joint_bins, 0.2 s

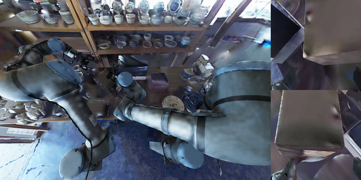R joints -32 -105 -115 -15 74 -3, 517 123 187, 53 30 -79, 74 -62 26, 88. L joints -63 -132 -59 -108 57 173, 707 355 187, -10 -67 -74, -69 58 -43, 88. Camera 81 6 760, 52 -6 -85, -5 -100 3

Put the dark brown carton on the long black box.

128 127 128 129 128 128 255 128 128 127 129 128 128 255
